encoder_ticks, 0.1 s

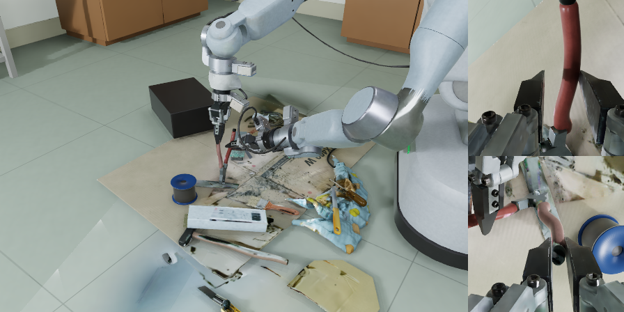R joints 6 91 -71 41 -25 35 -50, 559 89 156, 2 19 -98, 9 98 19, 11. L joints 38 -64 49 -71 -19 12 -34, 541 27 99, 86 -25 -45, -49 -64 -59, 25. Camera 197 1084 791, 25 -80 -55, -95 -30 0
2120,3089,1235,2518,1760,2448,1474,11,2478,1319,2601,1236,1837,2183,1657,25

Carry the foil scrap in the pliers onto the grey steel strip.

2120,3089,1235,2518,1760,2448,1474,0,2479,1317,2603,1235,1836,2185,1660,24
